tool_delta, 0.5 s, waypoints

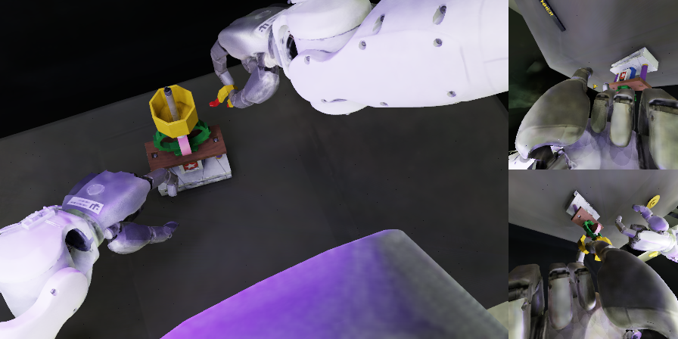R -34 547 342, -34 93 -12, 26 -3 -97, 7, tips -26 -88 194, -22 -101 192, -14 -76 99, 6 -79 90, 22 -88 79. L -125 648 202, 41 90 11, -7 -9 99, 39, tips -47 72 197, -43 120 198, -18 73 100, 1 74 93, 22 80 85. Camera 789, 0 93 38, 100 0 0

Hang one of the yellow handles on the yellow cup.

R492498501501501498493t500500500i500500500 L500500500500500500503t500500500i500500500r500500500
